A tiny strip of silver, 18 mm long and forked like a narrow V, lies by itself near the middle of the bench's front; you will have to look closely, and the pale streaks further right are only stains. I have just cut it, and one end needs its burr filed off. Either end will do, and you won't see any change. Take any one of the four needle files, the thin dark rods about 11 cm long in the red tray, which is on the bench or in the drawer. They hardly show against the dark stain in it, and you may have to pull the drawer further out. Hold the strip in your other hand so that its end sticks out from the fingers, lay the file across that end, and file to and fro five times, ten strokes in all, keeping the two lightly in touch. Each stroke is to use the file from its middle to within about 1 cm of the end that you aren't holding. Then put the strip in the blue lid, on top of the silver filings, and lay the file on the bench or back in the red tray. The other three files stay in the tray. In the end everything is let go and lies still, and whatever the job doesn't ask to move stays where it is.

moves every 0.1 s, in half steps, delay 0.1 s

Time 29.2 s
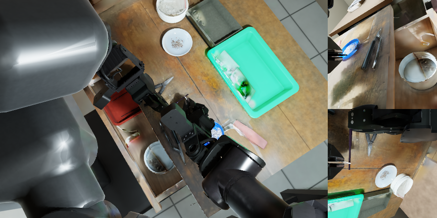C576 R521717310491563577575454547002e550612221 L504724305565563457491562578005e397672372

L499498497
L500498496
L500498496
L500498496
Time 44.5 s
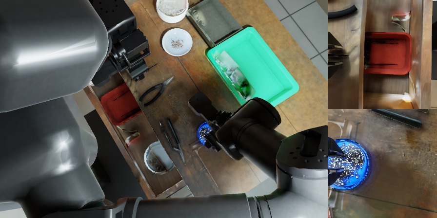C576 R540739287494600506575500566017e550607245 L479740337500600500445500583017e409670378

L496502499
hold
hold
hold
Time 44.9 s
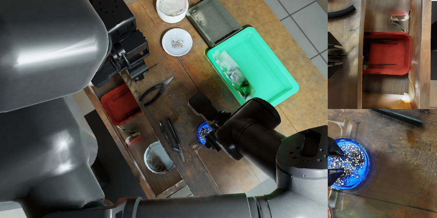C576 R540740287494600506575500566018e550607245 L479740337500600500445500583017e409670378

R500484500500500500512 L500486500500500500513
R502470501500500500512 L500470500500500500513
R502442501500500500518 L501442503500500500519e503480525
R500422500500500500513 L505422504501500498513e506472533
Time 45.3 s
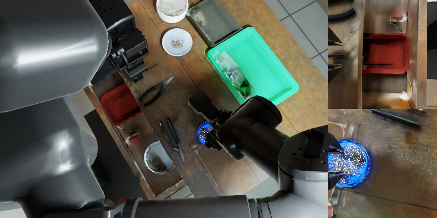C576 R540735287494600506575500567030e550604244 L478736337499600500445500584030e409669379

R501416503500500500508e494444457 L509418506501500496507
R504420501e493452452 L506422502
R501452507 L505454504
R502482505 L507484505e508488512
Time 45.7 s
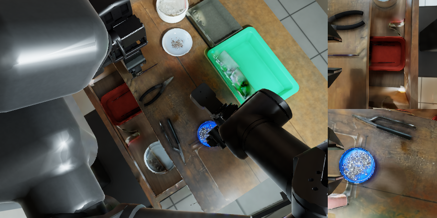C576 R541721287494600505575501567040e549594237 L478721337500600500445500584040e409665383

L503498503e507490509
L503498503
hold
hold
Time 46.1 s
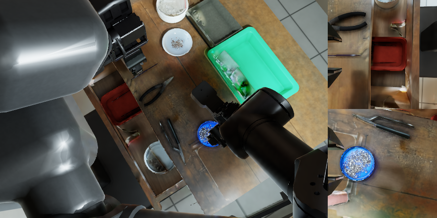C576 R541720287495600506575500567040e548593237 L478721337500600500445500584040e410664385

hold
hold
hold
hold
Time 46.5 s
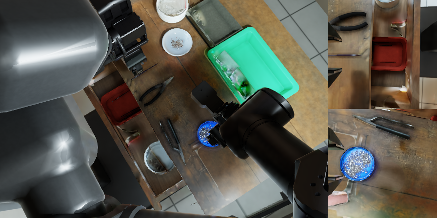C576 R541720287494600506575500567040e548593236 L478720337500600500445500584040e410664385

hold
hold
hold
hold
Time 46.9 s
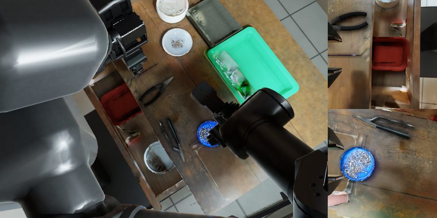C576 R541720287494600506575501567040e548593236 L479720337500600500445500584040e410664385

hold
hold
hold
hold
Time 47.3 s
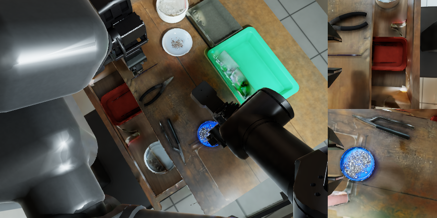C576 R541720287494600506575501567040e548593236 L479720337500600500445500584040e410664385

done
